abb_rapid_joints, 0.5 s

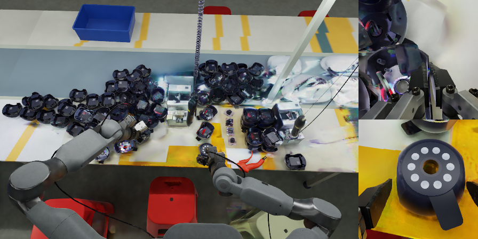R joints -16 43 -43 118 100 -22 66, 500 -93 27, 63 11 -77, 16 -99 0, 89. L joints -38 -37 96 -85 -79 27 22, 584 224 38, 32 -38 -87, -76 -65 0, 5. Camera 64 43 1148, 49 1 -87, 3 -100 0
T_ROB_R: MoveAbsJ [-16.0,42.9,-43.1,118.4,99.6,-22.3,65.7], vmax, fine, tool0;
T_ROB_R: g_MoveTo 88.6;
T_ROB_L: MoveAbsJ [-38.4,-36.8,96.4,-85.4,-78.8,26.6,21.6], vmax, fine, tool0;
T_ROB_L: g_MoveTo 5.0;

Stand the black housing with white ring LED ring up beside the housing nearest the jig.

T_ROB_R: MoveAbsJ [-19.1,27.6,-35.9,127.4,103.7,-14.9,46.2], vmax, fine, tool0;
T_ROB_R: g_MoveTo 88.5;
T_ROB_L: MoveAbsJ [-42.6,-36.5,99.3,-89.5,-81.8,27.5,19.5], vmax, fine, tool0;
T_ROB_L: g_MoveTo 0.0;
